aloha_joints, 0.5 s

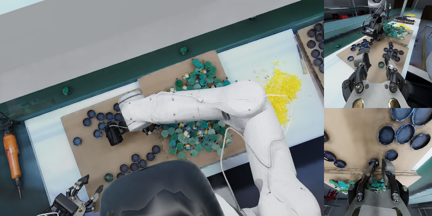R joints -17 -77 -14 -77 -32 -21 67, 356 -26 -9, 0 -1 -100, 100 10 0, 17. L joints 124 -63 -89 -95 104 -38 49, 209 179 82, 57 -82 -9, -82 -57 0, 42. Camera 183 -38 1296, 14 -5 -99, -33 -94 0
[2.160, -1.102, -1.549, -1.650, 1.817, -0.657, 0.853, 0.35, -0.303, -1.337, -0.250, -1.345, -0.561, -0.361, 1.175, 0.14]

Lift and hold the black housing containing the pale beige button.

[2.160, -1.102, -1.549, -1.650, 1.817, -0.657, 0.853, 0.35, -0.302, -1.336, -0.252, -1.345, -0.562, -0.361, 1.168, 0.04]
